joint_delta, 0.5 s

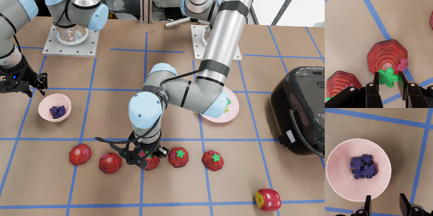R joints 67 -94 128 -125 -89 -33, 417 -400 121, 0 0 -100, 18 -98 0, 43. L joints -110 -127 -80 -61 94 10, 629 21 73, 3 5 -100, -50 -86 -5, 30. Camera 857 11 802, -49 7 -87, 2 100 7

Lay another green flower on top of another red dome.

R500500500500500500501 L494493502511514495471
